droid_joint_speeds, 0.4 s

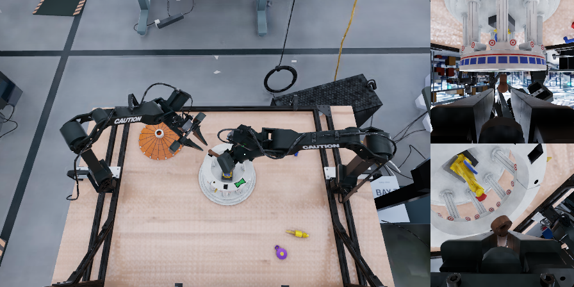R joints -9 96 70 -18 -2 42, 62 -1 177, 6 70 -71, -67 56 50, 13. L joints 39 100 59 -14 65 54, 111 71 172, -55 -75 -36, 81 -59 1, 22. Camera -265 1 1040, 41 3 -91, 1 -100 -2

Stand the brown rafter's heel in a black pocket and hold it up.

[0.01, 0.01, -0.06, 0.07, 0.02, -0.02, 1.00, 0.00, 0.00, 0.00, 0.00, 0.00, 0.00, 0.73]
